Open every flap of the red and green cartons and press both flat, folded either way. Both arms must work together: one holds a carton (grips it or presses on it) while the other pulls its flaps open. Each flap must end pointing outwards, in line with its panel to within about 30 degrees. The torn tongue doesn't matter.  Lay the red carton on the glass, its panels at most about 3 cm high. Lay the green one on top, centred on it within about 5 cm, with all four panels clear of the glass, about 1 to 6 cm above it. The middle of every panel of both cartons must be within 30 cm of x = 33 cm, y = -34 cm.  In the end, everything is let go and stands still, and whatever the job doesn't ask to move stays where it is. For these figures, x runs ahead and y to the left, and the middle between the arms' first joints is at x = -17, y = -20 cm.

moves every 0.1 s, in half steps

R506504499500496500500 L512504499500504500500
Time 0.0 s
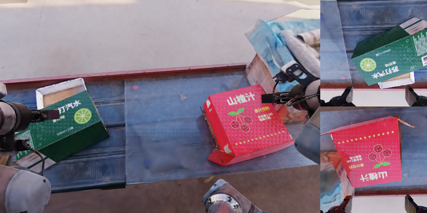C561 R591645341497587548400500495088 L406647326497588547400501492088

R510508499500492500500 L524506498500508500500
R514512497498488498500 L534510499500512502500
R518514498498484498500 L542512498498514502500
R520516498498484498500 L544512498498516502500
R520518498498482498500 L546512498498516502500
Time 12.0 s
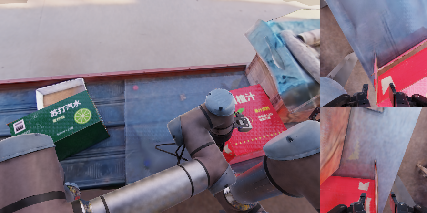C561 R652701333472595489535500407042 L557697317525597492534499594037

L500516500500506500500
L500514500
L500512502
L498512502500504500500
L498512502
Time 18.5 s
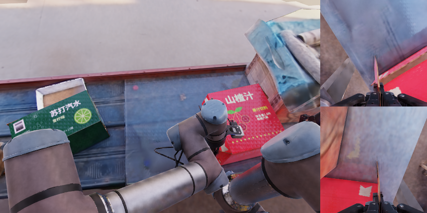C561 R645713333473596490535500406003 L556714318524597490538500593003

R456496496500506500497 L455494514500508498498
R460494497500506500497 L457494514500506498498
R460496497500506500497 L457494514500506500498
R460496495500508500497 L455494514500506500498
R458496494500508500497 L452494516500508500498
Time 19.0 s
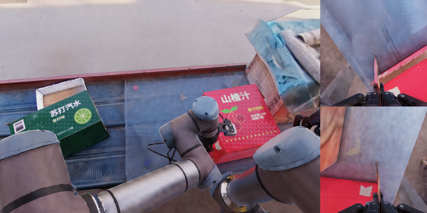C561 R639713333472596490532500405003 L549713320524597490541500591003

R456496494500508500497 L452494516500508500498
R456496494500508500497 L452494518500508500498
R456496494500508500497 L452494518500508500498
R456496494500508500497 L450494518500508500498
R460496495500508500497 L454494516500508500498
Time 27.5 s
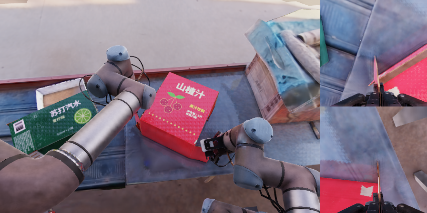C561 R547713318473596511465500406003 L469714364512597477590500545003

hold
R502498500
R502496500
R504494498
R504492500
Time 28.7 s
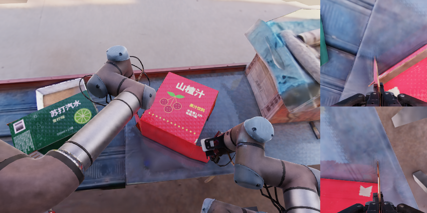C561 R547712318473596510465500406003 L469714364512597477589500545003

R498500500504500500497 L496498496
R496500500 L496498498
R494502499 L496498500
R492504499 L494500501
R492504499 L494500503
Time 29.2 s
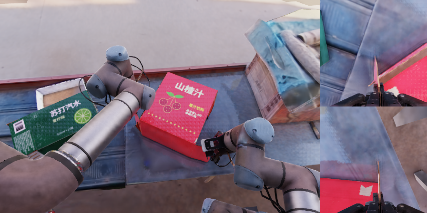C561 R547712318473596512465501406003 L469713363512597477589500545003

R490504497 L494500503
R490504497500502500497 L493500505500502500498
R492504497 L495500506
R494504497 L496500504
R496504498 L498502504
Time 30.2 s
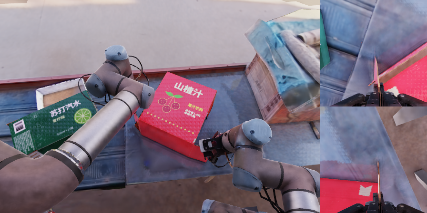C561 R545712318473596512464501407003 L468714364512597477590500544003

hold
hold
hold
hold
R500500500500500500534 L500500498500500500535
R500500500500500500534 L500500498500500500535
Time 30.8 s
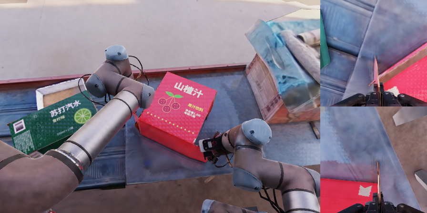C561 R545712318473596512464501407003 L468714364512597477590500544003

R500500500500500500534 L500500498500500500535
R500500500500500500534 L500500498500500500535
R500500500500500500518 L500500498500500500522
L502500500500500500507
hold
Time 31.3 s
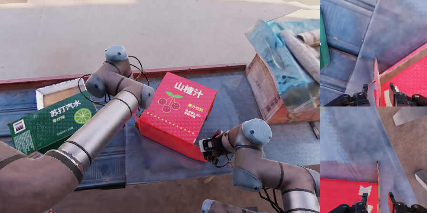C561 R545712318473596512464501407037 L468714364511597477590500544037

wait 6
R512456495 L495476506
R525412488 L493452511
R530414503503502506491 L491444513
R529432515507506511491 L491440513
R524460528511508517490 L491444511
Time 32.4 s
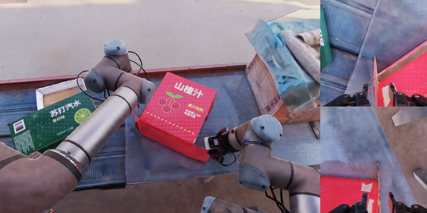C561 R549704317471595513463501407032 L468708366511597477590500544037

R521482538512510519490 L491450509
R518494542514510521500 L491454509
R517500540512510519490 L503462508500502500481
R513504535511508517491 L515468509500504500481
R513504533511508515491 L527472508500506500481
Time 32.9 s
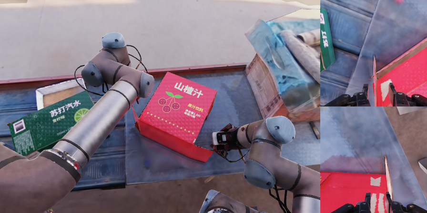C561 R551703323463591520458503409022 L468702367511597477590500544031

R511504531509508515490 L538476507498506500490
R511506529509508515500 L541480508498506500494
R511506529509508515500 L544480506498508500500
R510506529509506515500 L544480506498508500500
R510506529509506513500 L544482506498508500500
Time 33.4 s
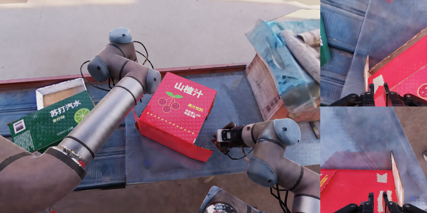C561 R553703327457587525455504411017 L474698368511596476591500540018

R510506529509506513495 L545486510498506500488
R510508527509506513495 L545490512500506500488
R510508527509508513495 L545492514500504500488
R508510527509508515490 L545494516
R508510527509508515500 L545496516500504500500
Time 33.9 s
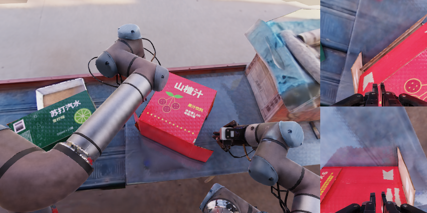C561 R554705331452582531451504413012 L481697370510596475593500538006

R508510527509506515500 L547496516
R508510527509506513500 L547498516498504500500
R508508525509506513505 L541498514
R506510525509506511500 L541502516498504500490
R504510522507506511500 L539504517
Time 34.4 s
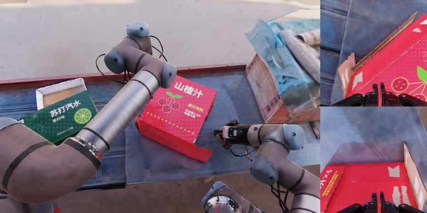C561 R555706335448577536448505415009 L487696373510596474593500536006

R504512522507506511500 L538508519
R504512522507506511500 L540510522
R504514522507506511500 L540512522
R504514522507506511500 L540512524
R504514522507506513500 L542512524
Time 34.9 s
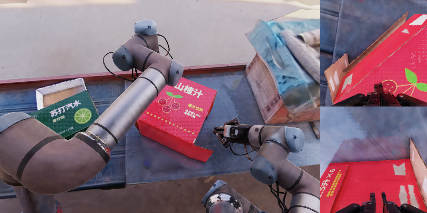C561 R556708338445573540445505416012 L493698376510596474594500535001

R504514522507506513500 L542512524
R503510516507504511500 L532510519
R504514522509506513494 L523516512
R504518526511506515494 L513522507
R505522533513508517494 L506528503
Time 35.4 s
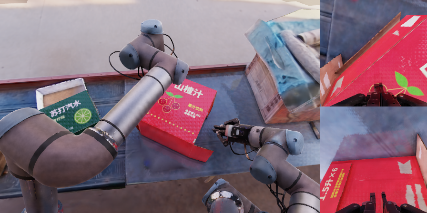C561 R556710342441567545443504418009 L498700379510596474594500535001

R505524537512510519490 L502530502
R505520531511508517500 L500528498
R505520531511508517500 L500526498
R505520531511508515500 L500522498
R503520530511508515500 L498518498
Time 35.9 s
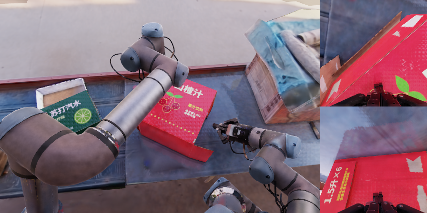C561 R557714346438559551439504421002 L498703379510596474594500535001

R504518528509508515500 L498516498
R504518526509508515500 L498514498
R504516524507508513498 L498514498
R504514520507506511498 L498512498
R502512518507506511498 L498508500
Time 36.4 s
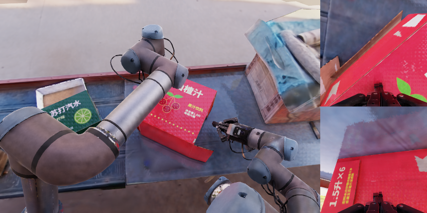C561 R558716350436553556436502424002 L498705379510596474594500535001

R503510516507504509498 L498506500
R503510516505504508498 L498504500
R503508514505504508498 L498504498
R503508514505504508498 L498504498
R503508512503504506498
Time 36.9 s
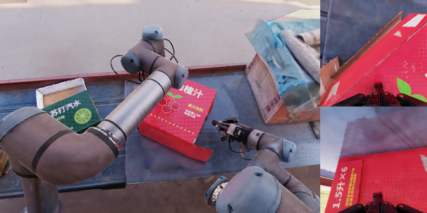C561 R558718353435548559434502425002 L498706379510596474594500535001

R503506512503504506498
R501506510503502506498
R501506510504502504498
R501506508504502504498
R501504508
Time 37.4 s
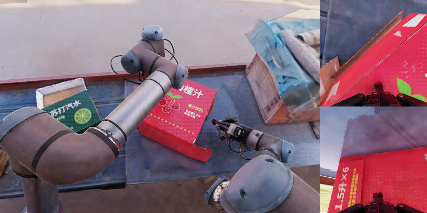C561 R558719354434545560433501426002 L498706379510596474594500535001

R501504508504502504498
R501504508
R501504508502502504498
R501504506502502504498
R501504506
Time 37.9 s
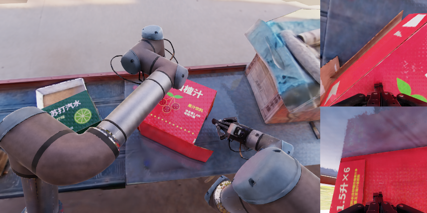C561 R559719355434543561432501426002 L498706379510596474594500535001

R501504506504502504498
R501504506
R501504506504502504498
R501502506
R500502504
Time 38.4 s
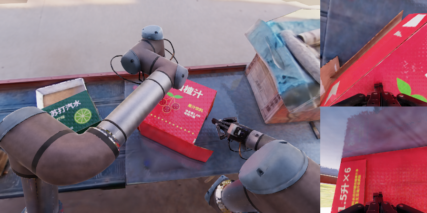C561 R559720356434541562432500427002 L498706379510596474594500535001

hold
hold
hold
hold
hold
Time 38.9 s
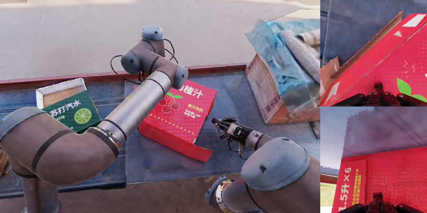C561 R559720356434541563431500427002 L498706379510596474594500535001

hold
R493500509
R484500519 L500502500
R478500526 L500504500
R473500534 L500506500
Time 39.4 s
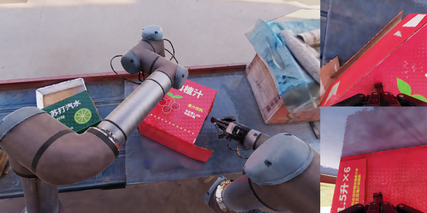C561 R557720358434541563431500427002 L498706379510596474594500535001

R477500528 L500506500
R475500530 L498504500
R475500530500502500498
R473502534
R471502536
